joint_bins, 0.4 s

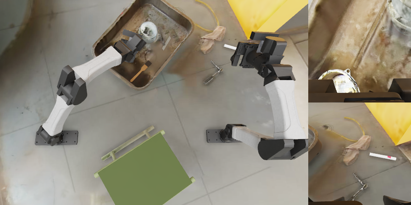R joints 0 71 71 -42 1 0, 331 -434 228, 74 -2 -68, -2 -100 0, 73. L joints -45 141 125 -50 -32 -24, 429 107 47, 62 14 -77, -14 -95 -28, 32. Camera -44 12 943, 24 -7 -97, -1 -100 7

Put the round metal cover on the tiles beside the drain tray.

128 128 128 128 128 128 251 128 127 126 129 128 127 0
